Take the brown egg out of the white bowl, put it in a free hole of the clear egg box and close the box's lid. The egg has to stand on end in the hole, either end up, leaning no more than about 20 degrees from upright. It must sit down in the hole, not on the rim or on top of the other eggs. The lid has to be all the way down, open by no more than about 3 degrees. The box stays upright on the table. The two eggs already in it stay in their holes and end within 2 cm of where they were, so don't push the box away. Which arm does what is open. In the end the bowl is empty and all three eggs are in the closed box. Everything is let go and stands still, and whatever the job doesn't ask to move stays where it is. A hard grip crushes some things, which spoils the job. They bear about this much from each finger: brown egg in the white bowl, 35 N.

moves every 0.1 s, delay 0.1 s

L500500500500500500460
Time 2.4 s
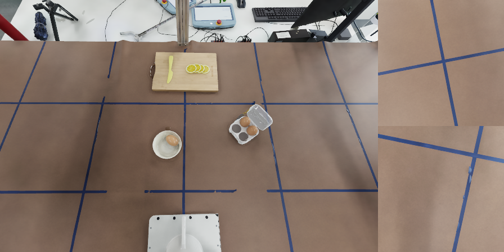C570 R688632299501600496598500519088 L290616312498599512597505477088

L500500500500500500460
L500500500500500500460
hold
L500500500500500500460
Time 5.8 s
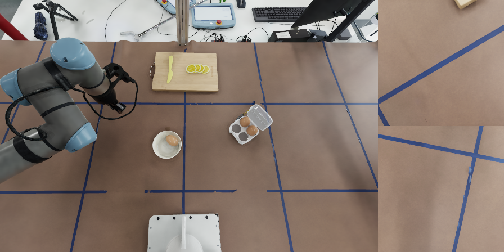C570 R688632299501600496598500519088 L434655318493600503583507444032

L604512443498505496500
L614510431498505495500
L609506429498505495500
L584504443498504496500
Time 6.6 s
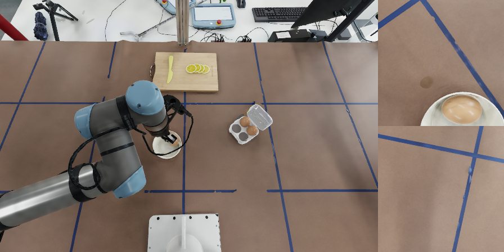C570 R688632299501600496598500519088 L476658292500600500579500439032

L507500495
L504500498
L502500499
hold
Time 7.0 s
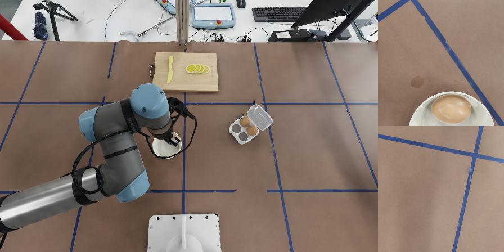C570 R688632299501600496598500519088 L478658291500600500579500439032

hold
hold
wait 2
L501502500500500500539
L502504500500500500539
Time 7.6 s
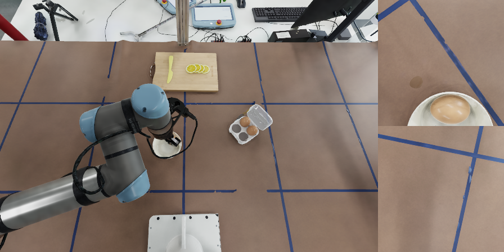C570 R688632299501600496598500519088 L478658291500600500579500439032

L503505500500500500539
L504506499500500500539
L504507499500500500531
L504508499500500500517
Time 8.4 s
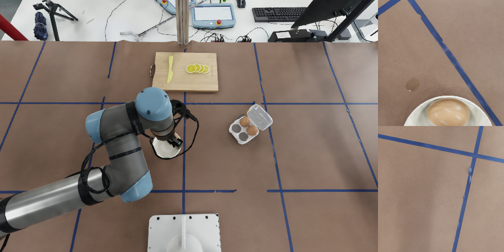C570 R688632299501600496598500519088 L479662291499600500579500439071

L501510500
L501509500
L501509500
L500508500
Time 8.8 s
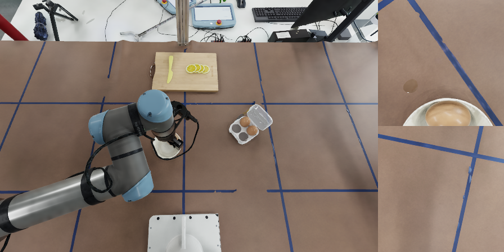C570 R688632299501600496598500519088 L479664291499600500579500439071

L500508500
L500507500
L500506500
L500506500
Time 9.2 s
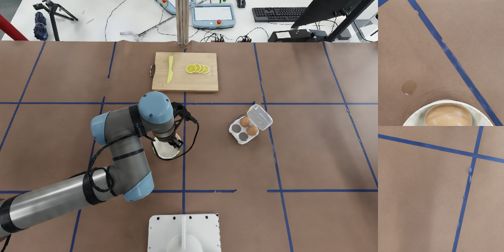C570 R688632299501600496598500519088 L480666291499600500579500439071

L500505500
L500505500
L500504500
L500504500
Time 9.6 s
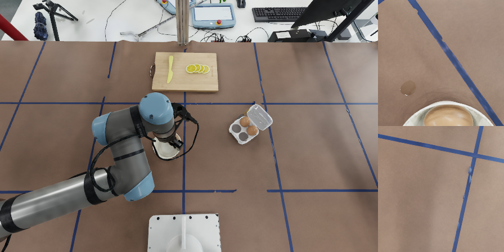C570 R688632299501600496598500519088 L480667291499600500579500439071

L500504500
L500504500
L500504500
L500504500
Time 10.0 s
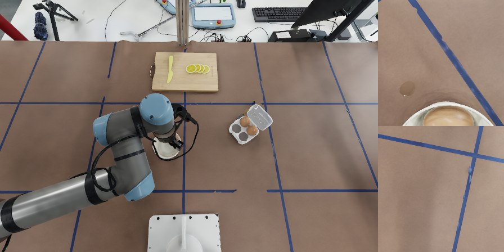C570 R688632299501600496598500519088 L480668291499600500579500439071

L500504500
L500504500
L500503500
L500503500
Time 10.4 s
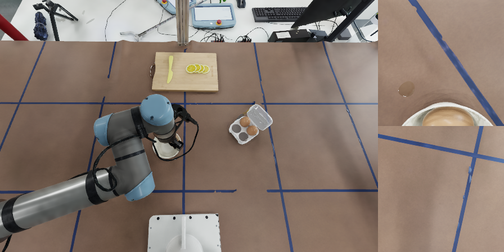C570 R688632299501600496598500519088 L480669291499600500579500439071

L500502500
hold
hold
L500501500500500500480
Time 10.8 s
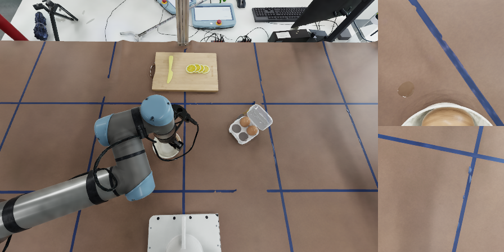C570 R688632299501600496598500519088 L480669291499600500579500439071

L500501500500500500480
L500501500500500500480
hold
L500500500500500500488
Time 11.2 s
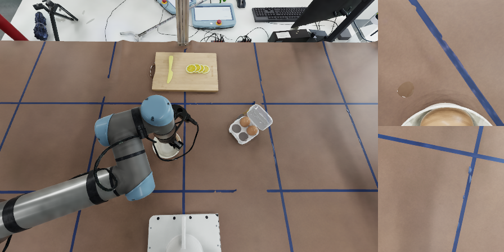C570 R688632299501600496598500519088 L480670291499600500579500439059

L500500500500500500492
L500500500500500500492
L500500500500500500492
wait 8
L497498496500495500490
L495497492500490500490
L493497488500482500490
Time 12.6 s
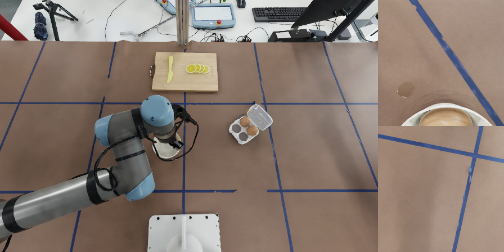C570 R688632299501600496598500519088 L480669290500600500580500440059

L490498485500476500490
L490499484500472500490
L490501484500470500490
L493501488500476500514
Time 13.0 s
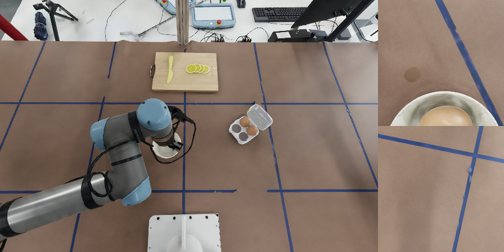C570 R688632299501600496598500519088 L478669287500600500590500457059

L495501492500484500513
L497500495500491500513
L498500498500495500513
L499500499500498500511
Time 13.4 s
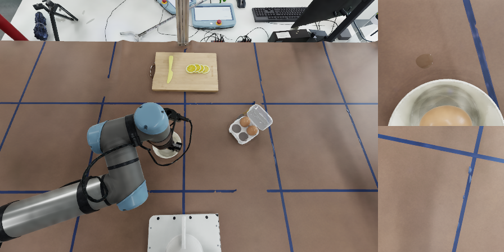C570 R688632299501600496598500519088 L477669285500600500595500470073

hold
hold
hold
hold
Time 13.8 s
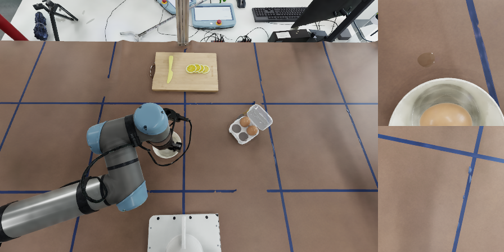C570 R688632299501600496598500519088 L476669285500600500596500471072

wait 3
L501497503500493500500
L501494505500485500500
L502492508500478500500
L503489511500473500500
L504489511501470500500
L503490510502469500500
